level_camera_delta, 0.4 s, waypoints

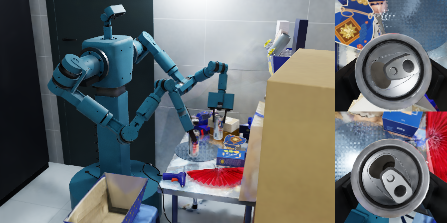R 129 731 1635, 40 92 3, 7 0 -100, 52. L 287 730 1850, -10 92 -37, -97 0 26, 52. Camera 863, 0 34 94, 100 0 0

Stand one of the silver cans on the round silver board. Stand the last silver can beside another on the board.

R549507549500489500498 L500500500500500500497
